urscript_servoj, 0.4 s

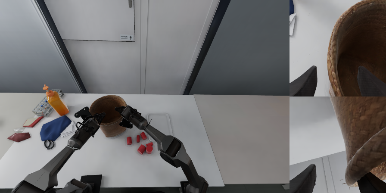R joints 56 126 -129 -26 66 -113, 414 90 234, 61 13 -78, 10 97 24, 54. L joints -20 74 -56 38 51 -83, 338 299 245, 61 32 -72, 61 -77 18, 53. Camera -59 -5 897, 68 -2 -73, 0 -100 3
servoj([0.9787, 2.1989, -2.2443, -0.4527, 1.1595, -1.9765]) # right
rq_move(118) # right
servoj([-0.3508, 1.2864, -0.9861, 0.6659, 0.8823, -1.4470]) # left
rq_move(120) # left

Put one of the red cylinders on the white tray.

servoj([1.0357, 1.9073, -1.9895, -0.4666, 1.0966, -1.6220]) # right
rq_move(117) # right
servoj([-0.3940, 0.9188, -0.9417, 0.4996, 0.9196, -1.1592]) # left
rq_move(118) # left
